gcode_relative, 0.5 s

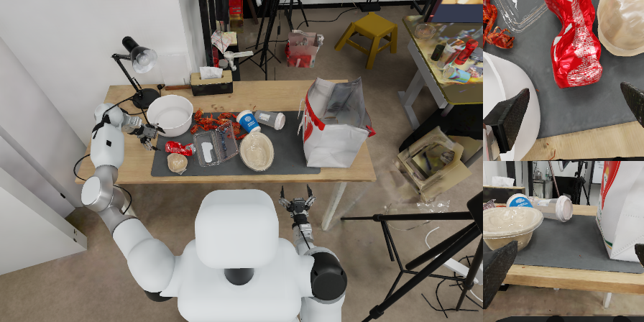R 415 -222 110, 100 1 -4, 1 -100 6, 101. L 678 369 89, 24 -44 -87, -90 23 -36, 81. Camera -193 -14 1192, 56 1 -83, -2 -100 -2

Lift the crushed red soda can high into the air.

T2 G91 G1 X6.2 Y-11.6 Z-28.9 A0.0 B-0.1 C0.5 S80.3
